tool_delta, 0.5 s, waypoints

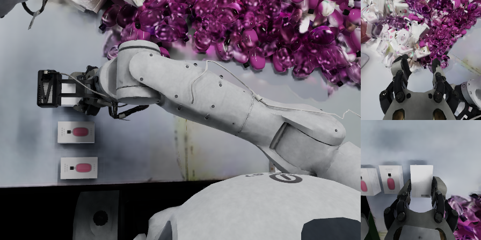R -60 821 151, -49 87 -1, -2 0 100, 51. L -20 615 350, 62 61 49, 63 -1 -78, 56. Camera 857, 21 97 12, 98 -21 0

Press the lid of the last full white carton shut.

R488500513499498500515 L501499498500500500501
